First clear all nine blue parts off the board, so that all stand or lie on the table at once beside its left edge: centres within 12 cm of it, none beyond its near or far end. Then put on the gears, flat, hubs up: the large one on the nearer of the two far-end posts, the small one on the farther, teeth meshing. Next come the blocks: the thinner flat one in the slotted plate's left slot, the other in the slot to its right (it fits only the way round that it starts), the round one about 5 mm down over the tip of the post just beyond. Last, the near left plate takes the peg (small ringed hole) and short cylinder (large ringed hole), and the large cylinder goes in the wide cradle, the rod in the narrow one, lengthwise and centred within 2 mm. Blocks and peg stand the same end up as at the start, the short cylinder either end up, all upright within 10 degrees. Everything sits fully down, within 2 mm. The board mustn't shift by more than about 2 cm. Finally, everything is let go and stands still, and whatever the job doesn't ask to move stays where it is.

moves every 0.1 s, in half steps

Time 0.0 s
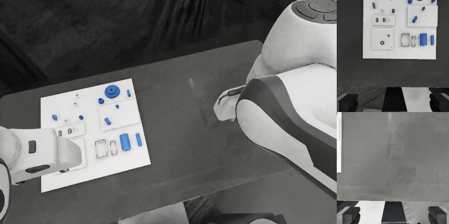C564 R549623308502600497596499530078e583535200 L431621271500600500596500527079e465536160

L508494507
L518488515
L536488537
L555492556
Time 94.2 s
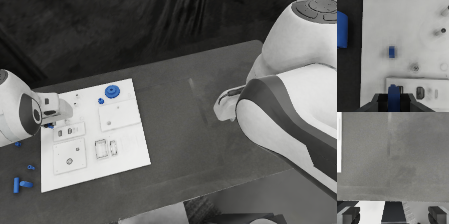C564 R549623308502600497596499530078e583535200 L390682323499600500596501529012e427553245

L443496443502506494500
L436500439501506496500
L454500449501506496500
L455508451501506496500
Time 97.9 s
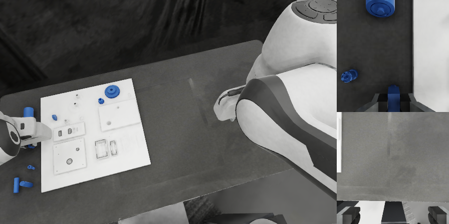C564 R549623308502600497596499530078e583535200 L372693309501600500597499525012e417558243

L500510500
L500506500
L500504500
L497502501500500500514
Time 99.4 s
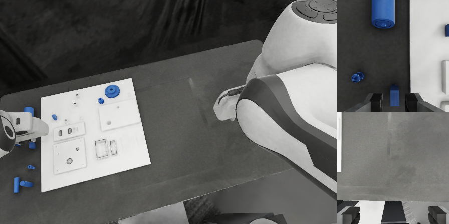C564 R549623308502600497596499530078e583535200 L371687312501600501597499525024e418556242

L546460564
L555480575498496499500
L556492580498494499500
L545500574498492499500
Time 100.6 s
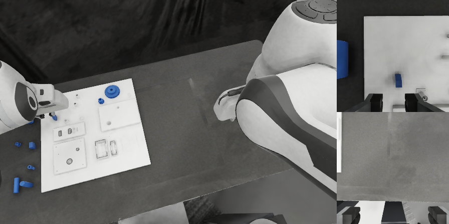C564 R549623308502600497596499530078e583535200 L385685335502600502597498525024e424561250

L511510518497494501500
L508510515497494501500
L507514511497496501500
L506514508
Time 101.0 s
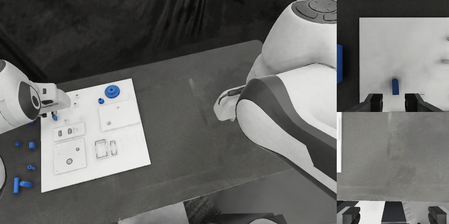C564 R549623308502600497596499530078e583535200 L386687337502600502597498525024e424563252

L504510506
L504504506
L504500506
L504498506
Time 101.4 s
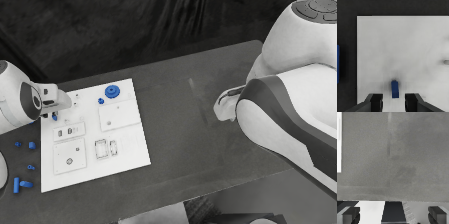C564 R549623308502600497596499530078e583535200 L386688337502600502597498526024e424564252

L505498504
hold
hold
L495500496
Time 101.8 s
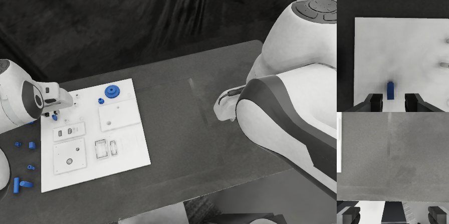C564 R549623308502600497596499530078e583535200 L387688338502600502596498527024e424564253

L495500496
L495500496
hold
hold
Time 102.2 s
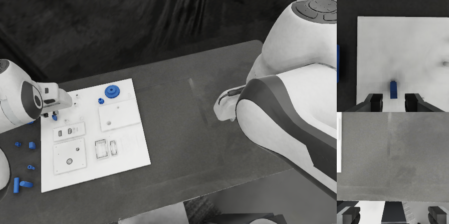C564 R549623308502600497596499530078e583535200 L386688337501600501596499527024e424564253

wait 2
L499508502500498500500
L497516503500496500500
L497524503
L498530506
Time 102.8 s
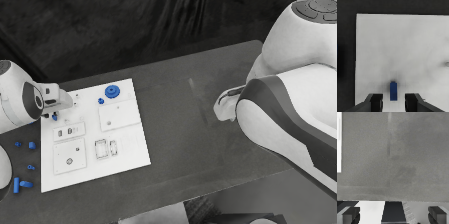C564 R549623308502600497596499530078e583535200 L386689337501600500596499528024e424565253

L498530506
L498528506
L498518506
L497510508
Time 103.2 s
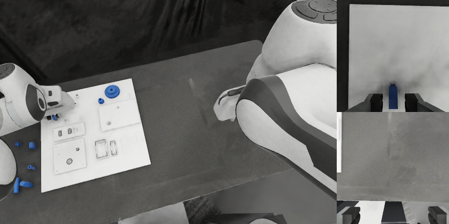C564 R549623308502600497596499530078e583535200 L387693337502600499596499528024e423567255

L498502506
L498498506
L497498503504500501495
L497498503504500501495
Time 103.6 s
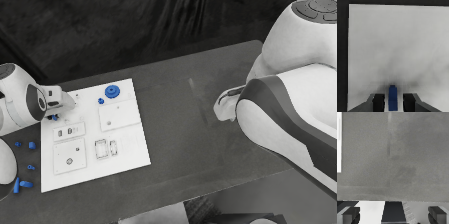C564 R549623308502600497596499530078e583535200 L387693337502600499596499528018e423567255

L497498503504500501490
L499498504504500501492
L499498504504500501495
L499498502504500501495
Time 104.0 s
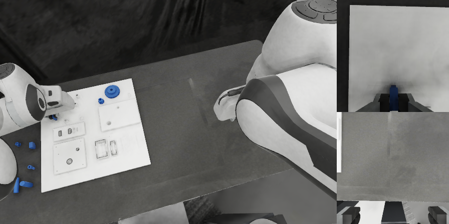C564 R549623308502600497596499530078e583535200 L386693337501600499596499528009e423567255

L499498502504500501495
L500500500502500501495
L498484493502500501505
L497470489
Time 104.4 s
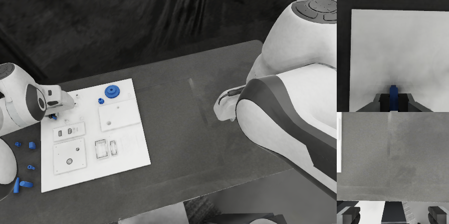C564 R549623308502600497596499530078e583535200 L386693338501600501596499528008e423567255

L475464468
L454462449
L453468444499504497500
L446478435499506497500
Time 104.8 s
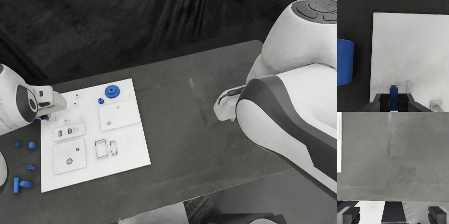C564 R549623308502600497596499530078e583535200 L380689334500600501595500530008e422565252

L449486437499508497500
L456492441499508497500
L471492454499508497500
L479498461501508498500
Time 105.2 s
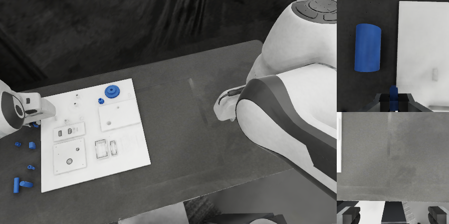C564 R549623308502600497596499530078e583535200 L372689328500600500596500529008e419564250

L485500468501508498500
L487502470501508498500
L488504473501508498500
L487504475501508498500
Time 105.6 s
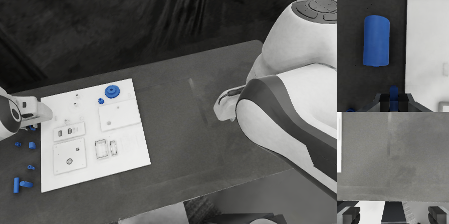C564 R549623308502600497596499530078e583535200 L369690325500600500596500528008e417564249

L492502480501506498500
L495506484501506498500
L498512487501506498500
L500516487501506498500
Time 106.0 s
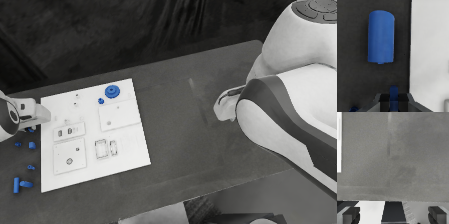C564 R549623308502600497596499530078e583535200 L368691324500600500596500528008e417564249

L499516489501506498500
L499512491501506498500
L499508491501506498500
L498504493501506498500
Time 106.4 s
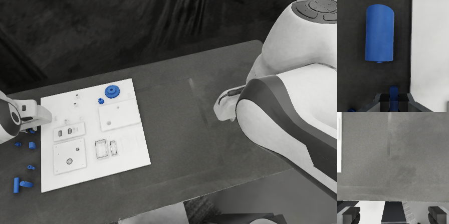C564 R549623308502600497596499530078e583535200 L369692323500600500596500528008e416565249

L498504493501506498500
L498504493501506498500
L498504493
L501502496
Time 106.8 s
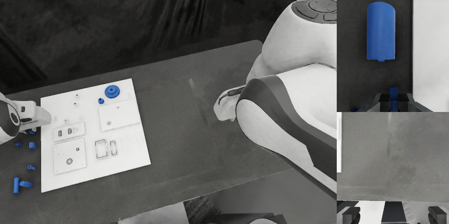C564 R549623308502600497596499530078e583535200 L368693323500600500597500526008e416565249

L503502499
L506500502
L506500502
L504498501
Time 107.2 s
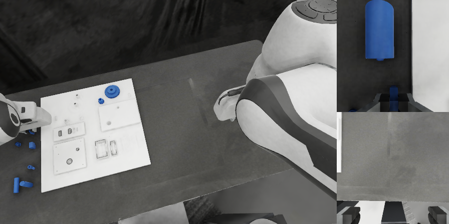C564 R549623308502600497596499530078e583535200 L368693323501600500597499525008e416565248

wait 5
L500502500
L500506500
L500510500
L500514500
L500516500
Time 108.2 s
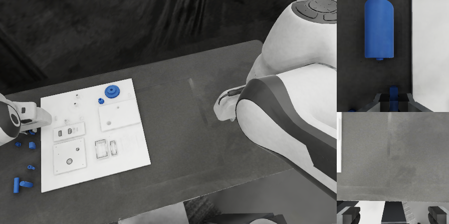C564 R549623308502600497596499530078e583535200 L368693322501600500597499525008e416565249

L500516500
L500512500
L500508500
L499504502500500500514
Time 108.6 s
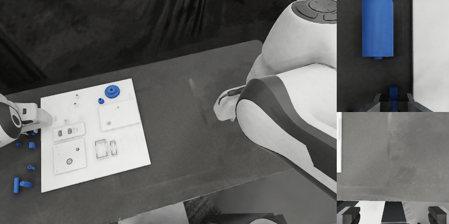C564 R549623308502600497596499530078e583535200 L369694322501600500597499525009e415565249

L499504502500500500514
L499504502500500500511
L499504502
hold
hold
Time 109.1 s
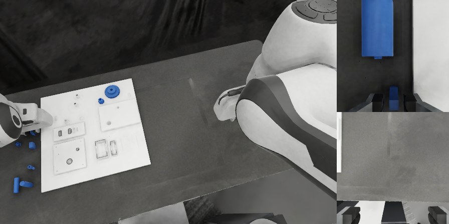C564 R549623308502600497596499530078e583535200 L369695322501600500597499525022e415565249

L500484500
L501466498
L509436505
L518410508
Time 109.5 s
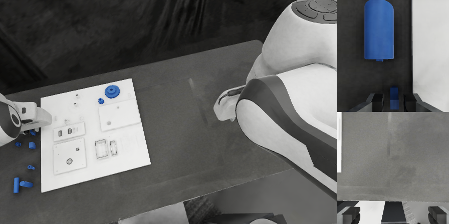C564 R549623308502600497596499530078e583535200 L368692323500600501597499525022e416564248

L544418519
L572436524
L592460529494498498500
L601478532494496498500
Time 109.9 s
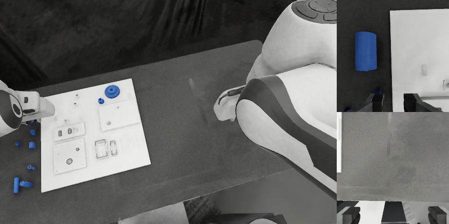C564 R549623308502600497596499530078e583535200 L376684329500600503597499523022e420560248

L603488532492494497500
L597488532494494498500
L591488530494494498500
L589486532494494500500
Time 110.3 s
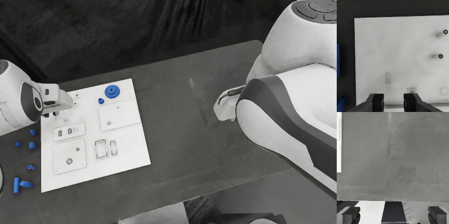C564 R549623308502600497596499530078e583535200 L391684336501600503597498523022e426560250

L586486533494494500500
L587486537494494500506
L586486539494494500506
L585486543494494500506
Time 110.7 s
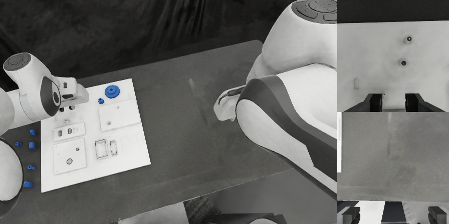C564 R549623308502600497596499530078e583535200 L404684342502600503597498523025e431560253

L582490544493494502500
L582492546493494502500
L577496547493494502500
L571504545493494502500
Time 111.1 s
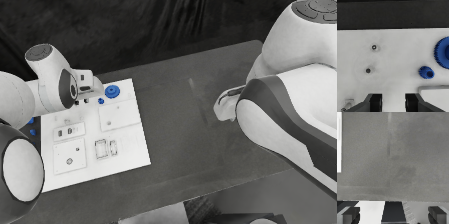C564 R549623308502600497596499530078e583535200 L417683349502600503597497523025e436561255

L562508542493494502500
L551510536493496502500
L535508528493496502500
L524512523494496504500
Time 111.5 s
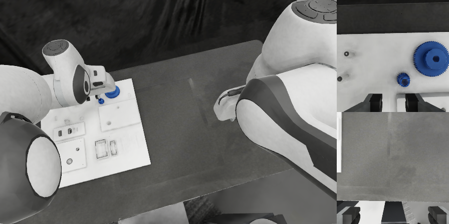C564 R549623308502600497596499530078e583535200 L426684353502600503597497523025e439563258

L517512518494494504500
L514514515494494504500
L512512515494496504500
L512512515494496504500
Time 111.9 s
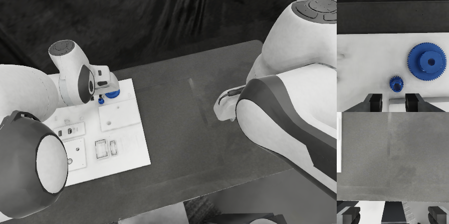C564 R549623308502600497596499530078e583535200 L428686355503600503597497524025e440565259

L508514513494496504500
L505514510494496504500
L501514509494496504500
L499510508494496504500
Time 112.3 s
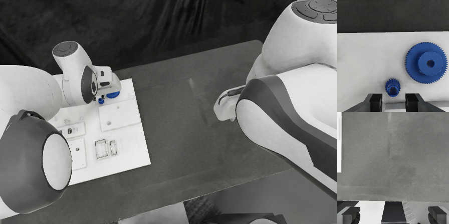C564 R549623308502600497596499530078e583535200 L429689355503600502597497524025e441567261

L497504508496496505500
L497500508496496505500
L498496506496496505500
L498496506496496505500
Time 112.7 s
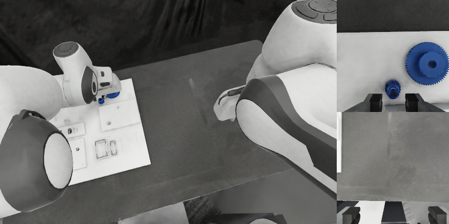C564 R549623308502600497596499530078e583535200 L429689356503600502597497524025e441568261

L498496506496496505500
L498498506496496505500
hold
hold
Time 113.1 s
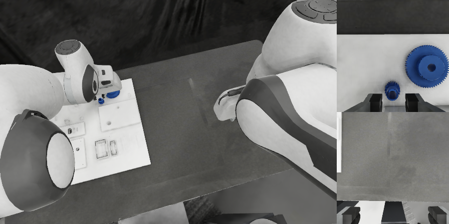C564 R549623308502600497596499530078e583535200 L429689356501600501597499526025e441568261

hold
hold
hold
hold
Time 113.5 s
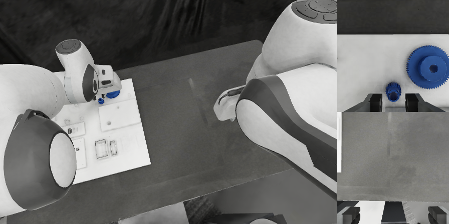C564 R549623308502600497596499530078e583535200 L429689356500600501597499526025e441569262

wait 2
L500506500
L502512501
L502518501
L501524503
L499524504
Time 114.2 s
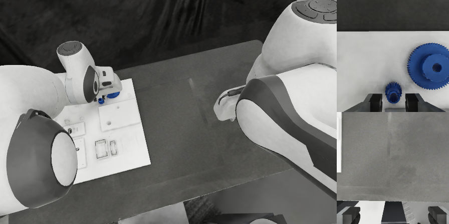C564 R549623308502600497596499530078e583535200 L429691356501600500597499526025e441570262

L499522504
L498514506
L498508506
L499502504
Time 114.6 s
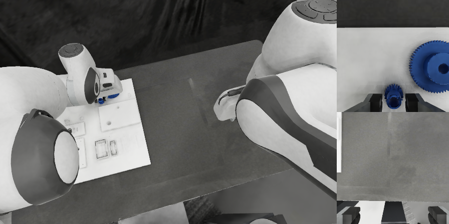C564 R549623308502600497596499530078e583535200 L429693356501600499597500526025e441571263

hold
L499500502504500499495
L499500502504500499495
L499500502504500499495
